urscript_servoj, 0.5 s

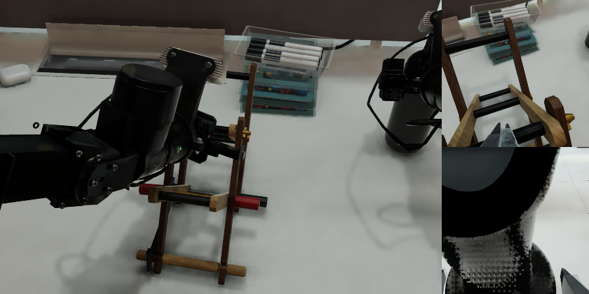R joints -2 131 105 3 0 0, 666 -306 142, 90 -1 -43, -1 -100 0, 87. L joints -35 111 78 7 -12 -4, 495 14 166, 83 -33 -45, -37 -93 0, 0. Camera -28 -56 625, 72 7 -69, 10 -100 0
servoj([-0.0326, 2.2792, 1.8280, 0.0511, -0.0025, -0.0068]) # right
rq_move(4) # right
servoj([-0.6080, 1.9308, 1.3554, 0.1250, -0.2017, -0.0733]) # left
rq_move(255) # left

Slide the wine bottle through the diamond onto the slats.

servoj([-0.0339, 2.2792, 1.8301, 0.0484, -0.0007, -0.0044]) # right
rq_move(177) # right
servoj([-0.6063, 1.9439, 1.3557, 0.0962, -0.1952, -0.0647]) # left
